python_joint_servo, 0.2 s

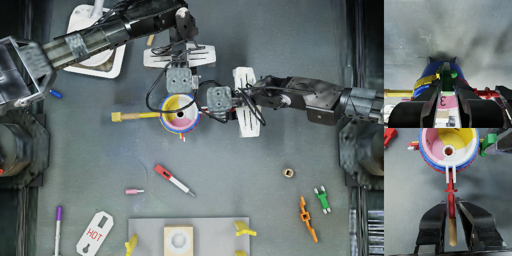R joints -21 3 35 29 26 -47, 96 -70 64, -4 51 -86, 100 7 0, 12. L joints 31 33 -18 -26 88 119, 153 27 83, -49 -2 -87, 7 -100 -1, 13. Camera 0 7 849, 7 0 -100, 0 -100 0
right.servo_j([-0.363, 0.044, 0.606, 0.503, 0.453, -0.819])
right.gripper.move(0.012)
left.servo_j([0.540, 0.581, -0.316, -0.451, 1.536, 2.081])
left.gripper.move(0.013)

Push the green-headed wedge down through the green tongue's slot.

right.gripper.move(0.023)
left.gripper.move(0.027)
